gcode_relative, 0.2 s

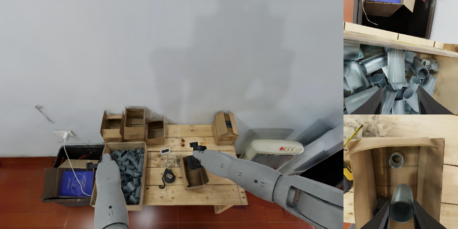R 508 -79 147, 15 1 -99, 15 -99 2, 27. L 511 415 130, 29 30 -91, 92 17 35, 41. Base. Camera 159 60 1084, 60 -1 -80, 0 -100 1

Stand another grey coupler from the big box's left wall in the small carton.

T1 G91 G1 X9.2 Y-1.5 Z5.7 A0.2 B-0.7 C-0.5 S17.2
T2 G91 G1 X-7.9 Y7.5 Z-15.9 A-0.4 B0.7 C2.1 S41.7
